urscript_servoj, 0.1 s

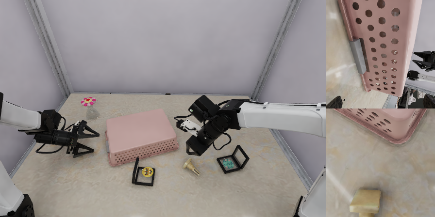R joints 47 97 71 -42 -3 -1, 262 -111 98, 21 31 -93, 75 -66 -5, 45. L joints 7 103 49 -29 65 -9, 306 286 70, 17 -89 -42, 9 -41 91, 96. Camera -170 11 650, 77 -1 -64, 0 -100 2
servoj([0.8248, 1.6956, 1.2375, -0.7250, -0.0498, -0.0212]) # right
rq_move(136) # right
servoj([0.1254, 1.7898, 0.8549, -0.5123, 1.1321, -0.1492]) # left
rq_move(1) # left

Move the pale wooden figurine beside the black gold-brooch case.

servoj([0.8797, 1.6468, 1.1695, -0.7545, 0.0039, 0.0633]) # right
rq_move(132) # right
servoj([0.1094, 1.7410, 0.8900, -0.4504, 1.1361, -0.1695]) # left
